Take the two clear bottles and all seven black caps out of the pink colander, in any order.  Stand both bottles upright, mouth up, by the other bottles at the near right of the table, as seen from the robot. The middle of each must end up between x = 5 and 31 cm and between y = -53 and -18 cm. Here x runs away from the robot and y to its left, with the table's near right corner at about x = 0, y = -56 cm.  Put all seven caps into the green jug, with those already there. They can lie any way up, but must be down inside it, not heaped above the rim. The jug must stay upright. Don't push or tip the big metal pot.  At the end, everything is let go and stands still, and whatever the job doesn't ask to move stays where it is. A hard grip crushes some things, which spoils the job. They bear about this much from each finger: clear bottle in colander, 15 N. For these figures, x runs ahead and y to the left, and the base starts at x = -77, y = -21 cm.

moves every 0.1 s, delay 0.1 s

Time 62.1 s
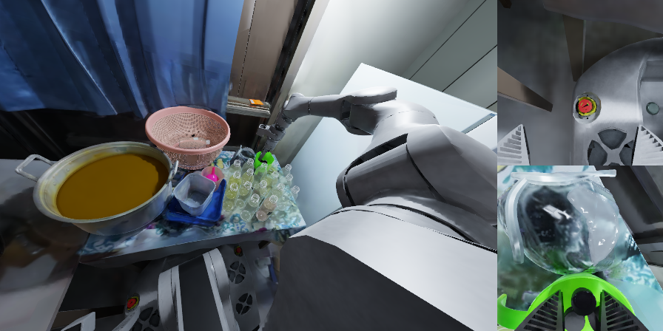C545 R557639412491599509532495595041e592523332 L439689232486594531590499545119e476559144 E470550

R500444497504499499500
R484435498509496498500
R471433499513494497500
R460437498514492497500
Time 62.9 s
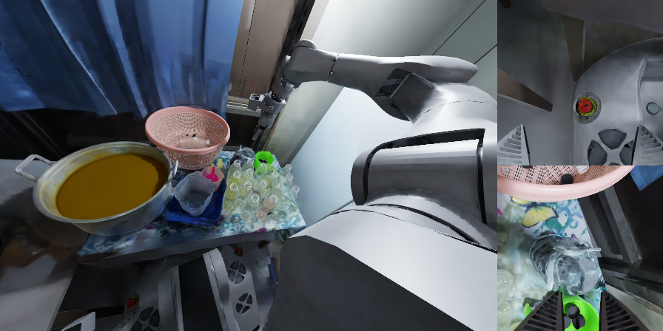C545 R533596407492595530513471595043e596507329 L439689232486594531590499545119e476559144 E470550

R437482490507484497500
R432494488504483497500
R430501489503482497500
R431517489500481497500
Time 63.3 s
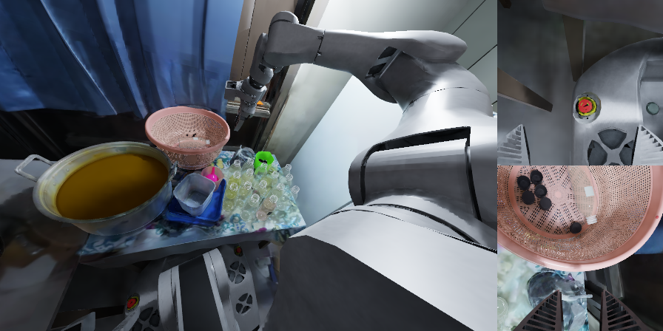C545 R506588404486592536491463592044e585502335 L439689232486594531590499545119e476559144 E470550

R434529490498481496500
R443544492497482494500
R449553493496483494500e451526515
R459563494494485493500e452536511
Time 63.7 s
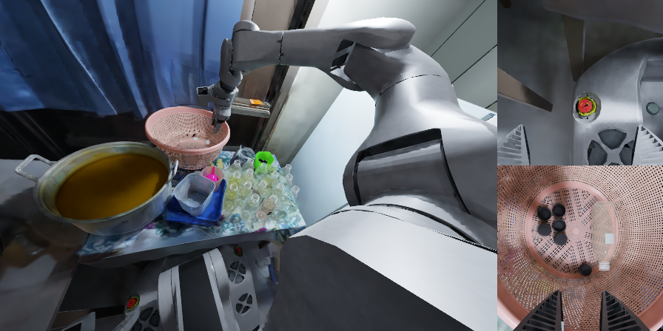C545 R481600401483594529466466588044e566504341 L439689232486594531590499545119e476559144 E470550

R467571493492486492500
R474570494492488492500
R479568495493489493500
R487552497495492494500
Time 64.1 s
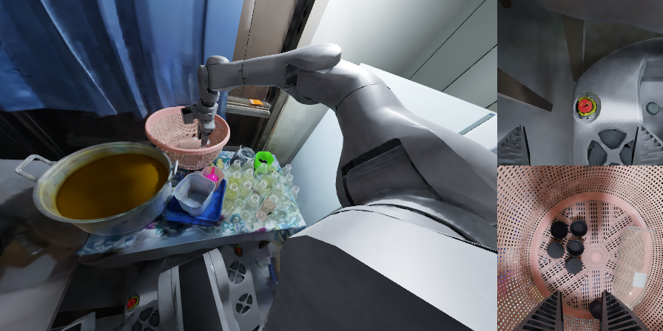C545 R467625399487598517448479583044e548518344 L439689232486594531590499545119e476559144 E470550

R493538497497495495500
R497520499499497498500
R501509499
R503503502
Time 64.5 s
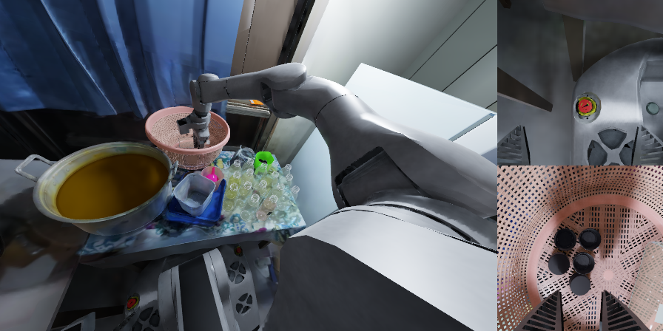C545 R464637398491599511442485580044e538528342 L439689232486594531590499545119e476559144 E470550

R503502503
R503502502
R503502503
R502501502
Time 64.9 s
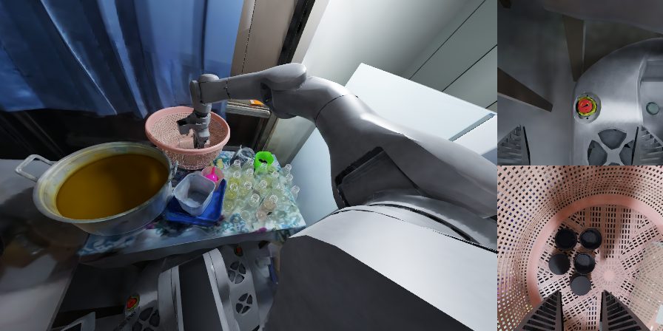C545 R464637398491599512442485580044e538528342 L439689232486594531590499545119e476559144 E470550

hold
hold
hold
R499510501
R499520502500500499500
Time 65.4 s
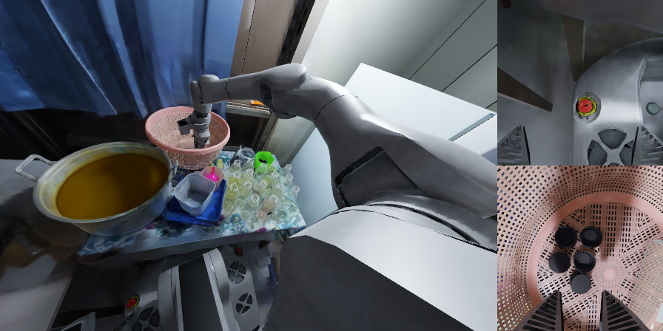C545 R465638399491599512442485580044e538529341 L439689232486594531590499545119e476559144 E470550

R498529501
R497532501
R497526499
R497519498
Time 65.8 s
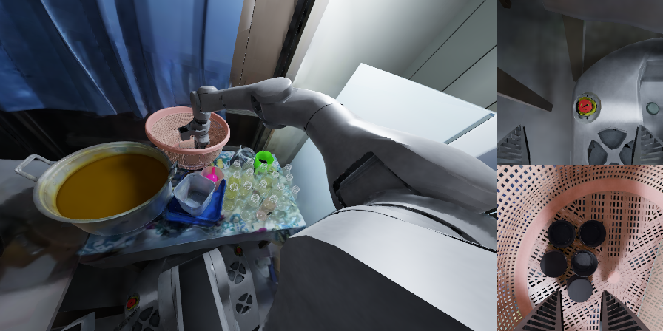C545 R465648400492599512442486580044e534537339 L439689232486594531590499545119e476559144 E470550

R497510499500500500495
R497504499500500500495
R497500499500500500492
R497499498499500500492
